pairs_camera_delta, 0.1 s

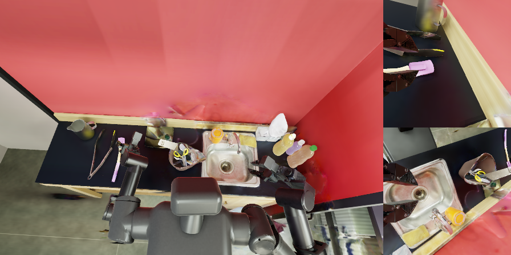R 320 210 1058, -43 1 90, 51 -82 25, 30. L -464 108 1328, -55 -20 81, 73 35 58, 38. Camera 1313, 2 -45 -89

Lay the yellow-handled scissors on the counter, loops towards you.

R: position x=+0 y=+0 z=+0 | L: position x=-4 y=-14 z=-10 rotation rx=-5.7 ry=+1.1 rz=+6.0 grip=+3
